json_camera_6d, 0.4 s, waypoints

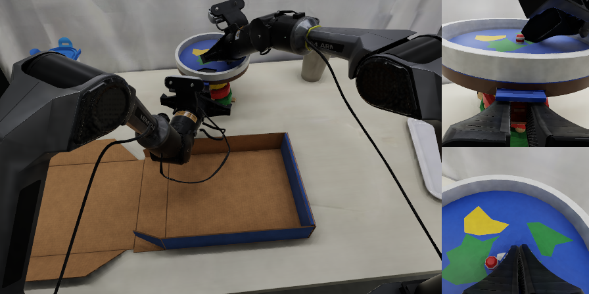R -1 -244 705, -42 -13 90, 84 -44 33, 0. L -41 -144 679, 23 -67 70, 97 17 -15, 11. Camera 548, -2 -63 -78
{"right": {"position": [-0.001, -0.244, 0.705], "rotation": [-0.348, -0.890, -0.296, 0.837, -0.437, 0.329], "gripper": 0.000}, "left": {"position": [-0.041, -0.144, 0.679], "rotation": [0.019, -0.720, -0.694, 0.974, 0.170, -0.150], "gripper": 0.011}}

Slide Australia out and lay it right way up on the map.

{"right": {"position": [0.006, -0.220, 0.722], "rotation": [-0.375, -0.898, -0.228, 0.838, -0.434, 0.332], "gripper": 0.000}, "left": {"position": [-0.046, -0.121, 0.662], "rotation": [0.012, -0.725, -0.689, 0.973, 0.166, -0.158], "gripper": 0.000}}
